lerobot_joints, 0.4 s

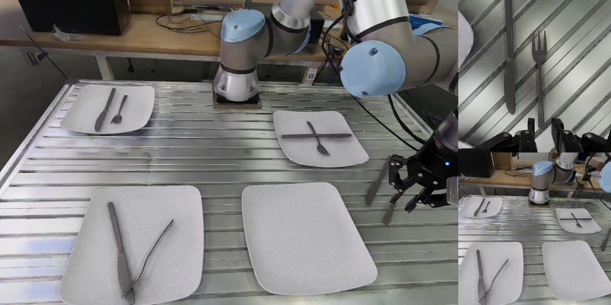R joints 110 -70 110 -133 -91 66, 474 309 63, 0 0 -100, 71 71 0, 24. Camera 748 -104 483, -70 10 -71, 6 100 7
{"j1.pos": 109.7, "j2.pos": -70.0, "j3.pos": 110.3, "j4.pos": -132.7, "j5.pos": -90.7, "j6.pos": 65.8, "grip.pos": 28}

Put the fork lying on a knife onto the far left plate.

{"j1.pos": 110.1, "j2.pos": -69.0, "j3.pos": 109.9, "j4.pos": -132.7, "j5.pos": -90.5, "j6.pos": 64.2, "grip.pos": 27}
